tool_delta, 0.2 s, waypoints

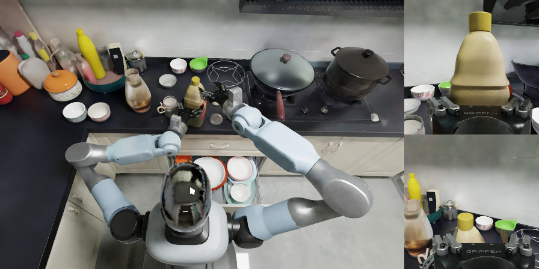R 40 676 706, -44 28 85, 89 0 46, 76. L -10 812 749, 35 9 93, 94 0 -35, 86. Camera 980, 2 83 55, 100 -3 0

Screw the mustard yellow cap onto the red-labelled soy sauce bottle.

R481528491505502498515 L518500498499500499460
